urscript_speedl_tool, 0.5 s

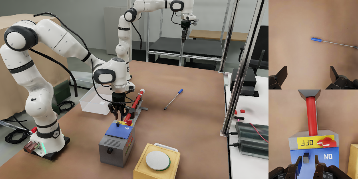R -88 692 933, 0 100 0, 94 0 -34, 34. L 427 406 1647, 2 100 0, -37 1 -93, 90. Camera 890, 0 47 88, 100 0 0

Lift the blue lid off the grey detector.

speedl(in_tool([-0.011, -0.014, 0.000, 0.01, 0.00, -0.11]), a=5) # right
rq_move(157) # right
speedl(in_tool([0.000, 0.000, 0.000, 0.00, 0.00, 0.00]), a=5) # left
rq_move(0) # left
